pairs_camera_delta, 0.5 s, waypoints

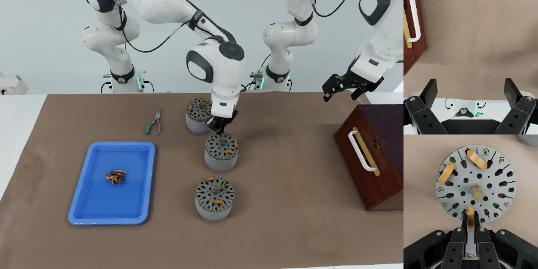R 68 -15 914, -3 61 79, -83 43 -36, 10. L 427 -111 762, -4 47 88, -100 6 -7, 88. Camera 865, 3 -60 -80

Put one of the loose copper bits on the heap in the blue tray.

R: position x=-145 y=+2 z=-48 rotation rx=+1.1 ry=-0.2 rz=-0.3 grip=-10
